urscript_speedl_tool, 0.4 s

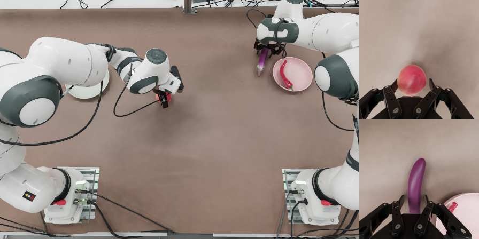R 431 1026 712, 0 100 0, 93 0 -37, 64. L -100 1006 453, -1 100 0, 30 1 -96, 89. Camera 1042, -1 95 32, 100 1 0

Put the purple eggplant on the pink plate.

speedl(in_tool([-0.001, 0.000, -0.001, 0.00, 0.00, 0.00]), a=5) # right
rq_move(186) # right
speedl(in_tool([0.001, -0.001, 0.001, 0.01, -0.01, -0.01]), a=5) # left
rq_move(116) # left
